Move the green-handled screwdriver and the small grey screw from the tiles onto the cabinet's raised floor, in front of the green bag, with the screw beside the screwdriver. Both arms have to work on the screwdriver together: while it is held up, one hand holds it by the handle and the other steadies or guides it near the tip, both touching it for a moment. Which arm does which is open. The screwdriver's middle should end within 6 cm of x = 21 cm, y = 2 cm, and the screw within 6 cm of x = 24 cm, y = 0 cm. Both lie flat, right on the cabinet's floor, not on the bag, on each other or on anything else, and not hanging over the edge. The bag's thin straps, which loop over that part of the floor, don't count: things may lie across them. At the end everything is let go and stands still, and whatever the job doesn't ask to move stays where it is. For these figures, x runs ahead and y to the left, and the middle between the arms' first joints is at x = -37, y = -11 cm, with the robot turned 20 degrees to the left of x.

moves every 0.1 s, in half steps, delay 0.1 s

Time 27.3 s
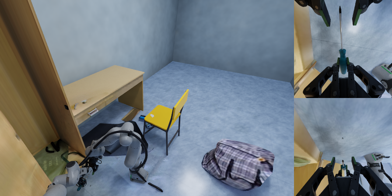C533 R357863444482582445595500468059e459735464 L347862416500600500595500469027e378741315

R501500502500500500460
R501500502500500500460
R501500502500500500466
R501500502500500500477
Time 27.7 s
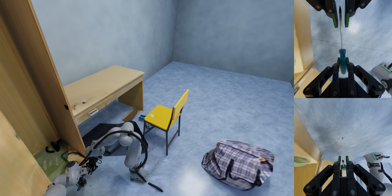C533 R357863444482582445595500468018e459735464 L347862416500600500595500469027e378741315

R501500502500500500487
R502500499500500500494
R502500499500500500494
R502500499500500500494
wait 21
R503500501502500499540
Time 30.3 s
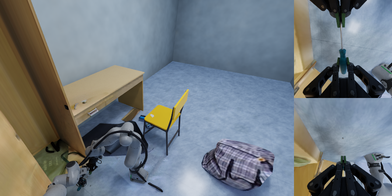C533 R357863444481581445595500468006e459735464 L347862416501600500595499469028e378741315

R501498502502500499540
R506484511502500499540
R505468522500500500540
R513446541502500499532 L504500503
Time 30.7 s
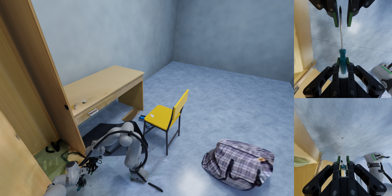C533 R357863444482582445595500468032e460735463 L347862416501600500595499469028e378741315

R521428557504500498523 L504500503
R527424563503500496513 L504500503
R537424569506498494534 L501500506
R545430571510494493530 L498500508502504499490
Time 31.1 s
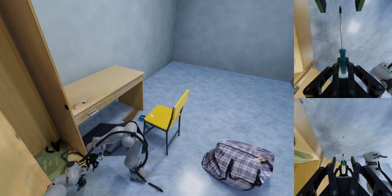C533 R358854450481582445595502470060e466735462 L347862416501600500595499469028e378741315

R550432575512494493531 L493500513
R541448560510496493523 L491500509
R546452564514494492514 L483502518500504500490
R552456567516492491500 L478502526500506500490
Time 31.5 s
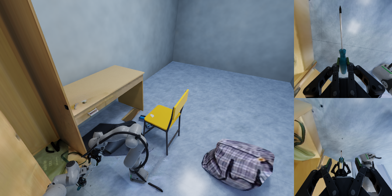C533 R364846458484584449597504475088e475735459 L347862417501600501595499468028e377741316

R560454577519488490500 L470504532500508500490
R549460566516492491500 L470504530499508503490
R549456569516492491500 L463504533498510505490
R552452574519490492500 L457504539498510505490
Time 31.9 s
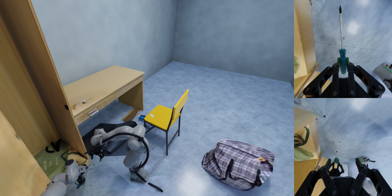C533 R371841466488588455598504481090e482736456 L344862421503600501594498465028e376742321

R556448583520486491500 L452504546498512505490
R545452571517488493500 L458502536498510505490
R544450574517486493500 L456502540498510505490
R549450578518484495500 L452502542497510504490
